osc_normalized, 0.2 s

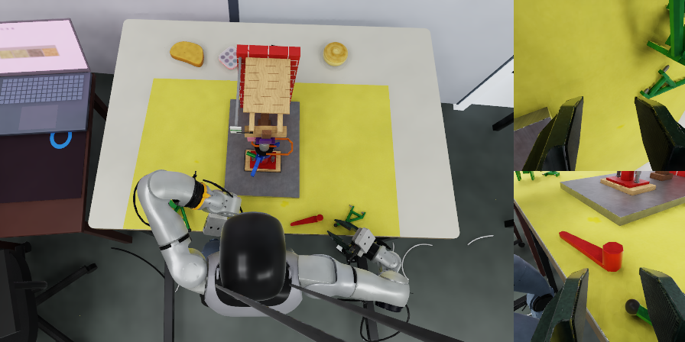R 130 -236 34, 58 79 -22, 81 -59 3, 37. L 202 130 57, 23 42 -88, 8 89 45, 38. Camera -5 0 1024, 30 -1 -96, 0 -100 1

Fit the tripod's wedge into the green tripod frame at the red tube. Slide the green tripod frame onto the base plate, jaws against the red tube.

[0.000, 0.000, 0.000, 0.000, 0.000, 0.000, 0.06, -0.069, 0.049, 0.009, 0.107, 0.067, 0.189, 0.04]
